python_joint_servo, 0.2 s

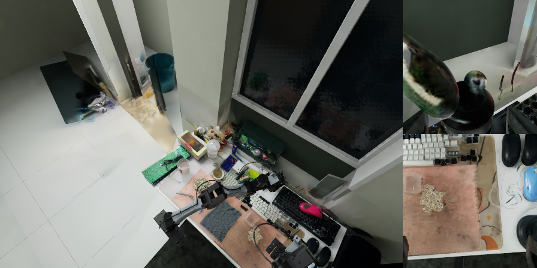R joints -12 76 98 -84 -6 -11, 273 -270 316, 48 0 -88, 1 -100 1, 98. L joints -24 150 115 25 2 0, 658 -69 125, 88 -44 -18, -44 -90 0, 63. Camera -39 -81 1301, 41 42 -81, 71 -70 0
right.servo_j([-0.207, 1.334, 1.711, -1.459, -0.102, -0.199])
right.gripper.move(0.098)
left.servo_j([-0.415, 2.616, 2.011, 0.429, 0.043, 0.003])
left.gripper.move(0.063)

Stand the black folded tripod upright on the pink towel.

left.servo_j([-0.415, 2.619, 2.010, 0.436, 0.043, 0.005])
left.gripper.move(0.020)
